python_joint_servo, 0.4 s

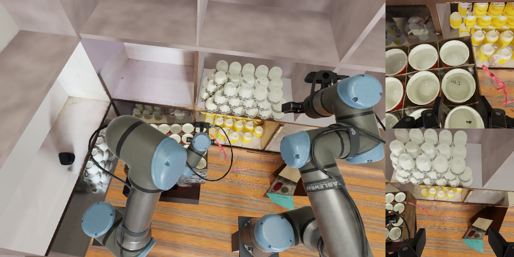R joints -73 -55 -112 -78 83 14, 376 -370 408, 46 -1 -89, 0 -100 1, 88. L joints -120 -121 -127 2 105 -26, 458 -36 -20, 49 0 -87, -2 -100 -1, 54. Camera -102 -25 1056, 51 3 -86, 7 -100 1
right.servo_j([-1.275, -0.958, -1.957, -1.358, 1.444, 0.250])
right.gripper.move(0.088)
left.servo_j([-2.095, -2.104, -2.212, 0.026, 1.826, -0.455])
left.gripper.move(0.054)

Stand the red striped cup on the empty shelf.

left.servo_j([-2.084, -2.174, -2.181, 0.067, 1.822, -0.446])
left.gripper.move(0.009)
